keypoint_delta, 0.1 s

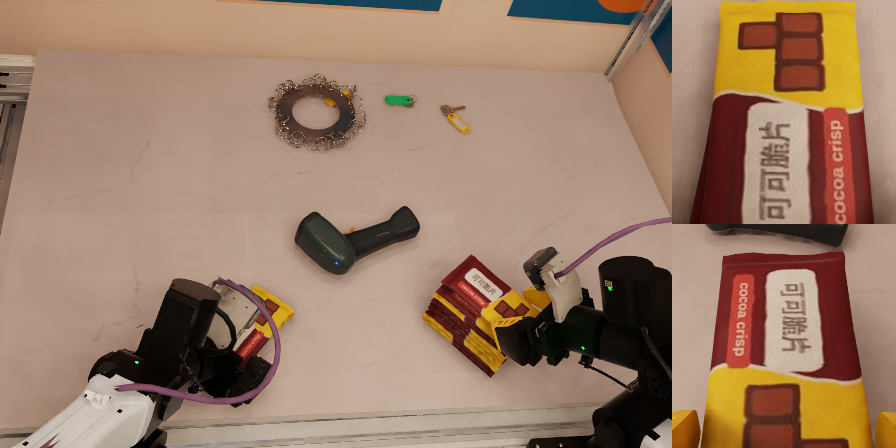R 352 773 453, -53 63 56, 72 -1 69, 66. L -19 861 420, 39 72 57, 83 -1 -56, 92. Camera 887, 12 80 59, 99 -14 0

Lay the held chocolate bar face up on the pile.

R501508498525500524465503468 L502499502504497499497497504
